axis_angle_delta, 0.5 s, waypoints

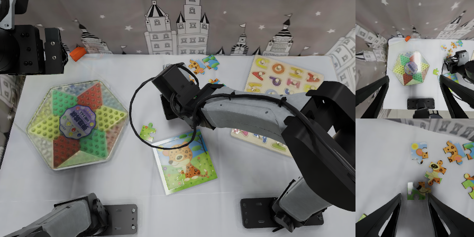R 311 19 30, 50 15 -85, 25 -97 -2, 51. L 271 271 314, 47 0 -88, 0 -100 0, 98. Camera 10 38 684, 35 -3 -94, -4 -100 1

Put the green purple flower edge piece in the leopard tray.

right position: -0.1 -0.6 -1.8; rotation: -0.49 0.81 0.32 1.5; gripper: 5.1
